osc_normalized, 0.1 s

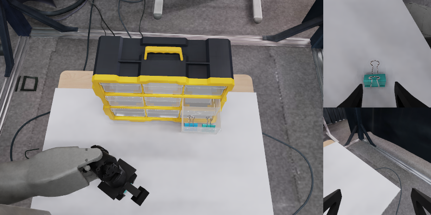R 440 -236 230, 93 2 -37, 2 -100 0, 89. L 282 71 78, 5 -26 -96, -97 -24 2, 40. Camera 293 -88 948, 26 31 -91, 76 -65 0

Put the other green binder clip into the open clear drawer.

[0.000, 0.000, 0.000, 0.000, 0.000, 0.000, -1.00, -0.001, 0.000, -0.002, 0.002, -0.002, -0.006, 0.09]
